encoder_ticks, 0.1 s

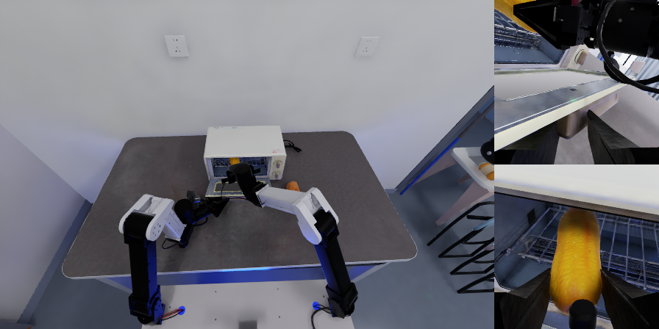R joints 38 123 86 18 21 6, 521 29 130, 89 26 -37, 29 -96 2, 42. L joints -14 120 35 80 42 -26, 384 80 88, 54 -84 -7, -71 -50 49, 24. Camera -83 3 848, 66 -2 -75, -4 -100 0
2479,3450,3026,2255,2287,2111,42,1889,3413,2450,2960,2523,1756,24

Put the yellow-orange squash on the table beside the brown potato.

2505,3330,2901,2222,2305,2142,0,1889,3413,2450,2960,2523,1756,18
